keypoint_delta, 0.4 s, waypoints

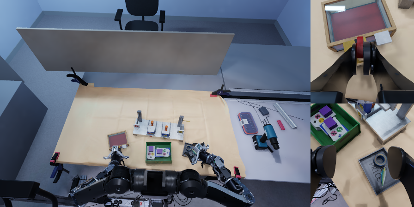R 235 1089 376, -60 52 60, 71 0 70, 75. L -246 1182 403, -5 53 85, 100 3 4, 7. Camera 1255, 1 83 55, 100 -1 0

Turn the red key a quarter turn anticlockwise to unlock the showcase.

R500500500497500497503500503 L529502500441499497457501487
